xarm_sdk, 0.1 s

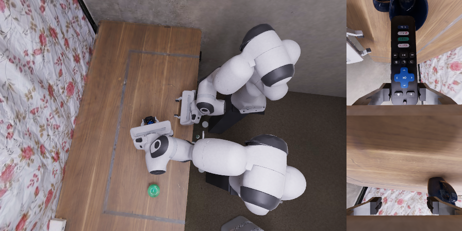R 414 -126 104, 89 -4 -46, 0 100 -10, 78. L 544 -4 248, 28 -88 -39, 95 30 -1, 41. Camera 402 221 1252, 2 -25 -97, -100 -9 0
right.set_servo_cartesian([413.6, -125.7, 103.7, -167.8, 62.1, -168.9])
right.set_gripper_position(850)
left.set_servo_cartesian([544.4, -4.3, 247.5, -178.4, 66.9, 109.2])
left.set_gripper_position(451)

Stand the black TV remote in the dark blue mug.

right.set_servo_cartesian([413.8, -125.8, 103.8, -167.7, 62.1, -168.8])
left.set_servo_cartesian([553.2, -9.9, 243.8, -180.0, 72.9, 106.7])
left.set_gripper_position(369)
